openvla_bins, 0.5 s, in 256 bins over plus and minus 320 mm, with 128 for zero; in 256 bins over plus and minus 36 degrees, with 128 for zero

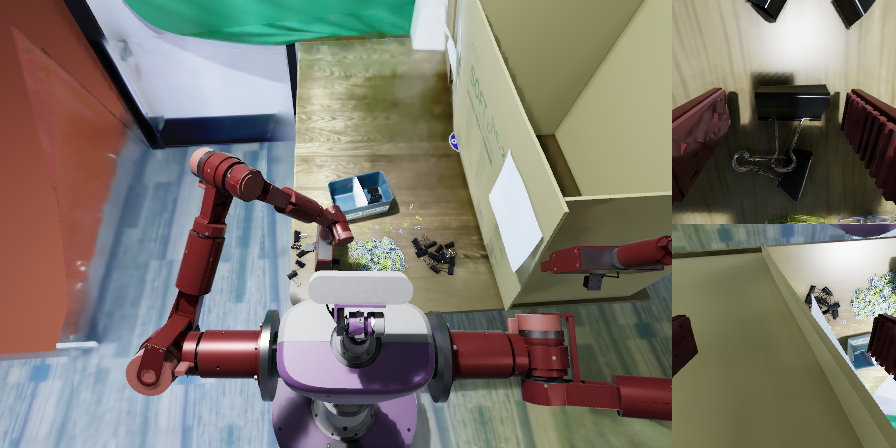R 509 94 893, -6 20 98, -100 -1 -6, 92. L -54 116 1350, -15 49 86, 2 -86 50, 57. Camera 1262, 0 -50 -87

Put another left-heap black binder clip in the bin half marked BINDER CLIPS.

128 128 128 128 128 128 255 127 131 132 128 128 128 159
